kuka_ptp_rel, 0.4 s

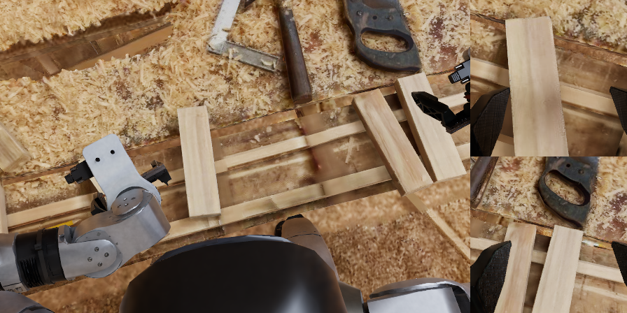R joints 2 -57 -28 -8 26 57 48, 258 -320 124, 62 23 -75, 32 -95 -3, 81. L joints -46 60 -80 -43 -108 -19 92, 206 139 63, 42 22 -88, 36 -93 -6, 81. Camera 100 -3 738, 17 -3 -99, -16 -99 0

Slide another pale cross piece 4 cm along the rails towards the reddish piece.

R: PTP_REL {A1 0.15, A2 0.10, A3 -0.07, A4 -0.12, A5 -0.03, A6 -0.04, A7 -0.02}
R: GRIP(82.0)
L: PTP_REL {A1 1.10, A2 3.89, A3 -1.29, A4 -1.87, A5 0.48, A6 -3.51, A7 -0.81}
L: GRIP(82.2)
